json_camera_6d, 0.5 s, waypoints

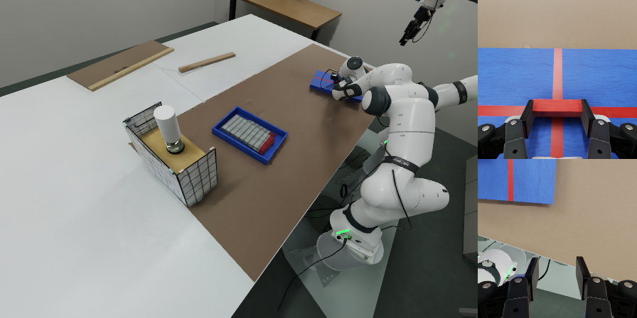R 948 -677 1097, -11 58 81, 37 -73 57, 40. L 671 -519 1268, 28 -13 95, 90 37 -21, 57. Camera 717, 11 -58 -81
{"right": {"position": [0.948, -0.677, 1.097], "rotation": [-0.923, -0.362, 0.129, 0.367, -0.732, 0.575], "gripper": 0.040}, "left": {"position": [0.671, -0.519, 1.268], "rotation": [0.327, -0.918, -0.222, 0.903, 0.373, -0.211], "gripper": 0.057}}

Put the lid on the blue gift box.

{"right": {"position": [0.948, -0.677, 1.097], "rotation": [-0.924, -0.361, 0.130, 0.367, -0.731, 0.575], "gripper": 0.040}, "left": {"position": [0.600, -0.500, 1.207], "rotation": [0.166, -0.956, -0.241, 0.986, 0.168, 0.015], "gripper": 0.017}}
